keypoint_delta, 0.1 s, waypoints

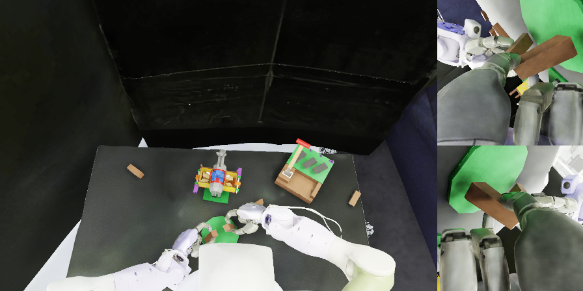R 62 1228 292, -57 73 -37, 40 -14 -90, 21, tips -38 -89 192, -37 -117 193, -18 -81 94, 4 -77 91, 19 -89 78. L -16 1210 256, 82 55 19, -35 20 92, 22, tips -41 86 193, -40 118 193, -19 77 97, 5 76 97, 19 85 80. Camera 1285, 1 88 48, 100 -1 0

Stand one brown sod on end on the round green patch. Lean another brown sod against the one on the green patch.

R497503498506498485492503516t500501500i500500500 L503504502506496483494503516t500500500
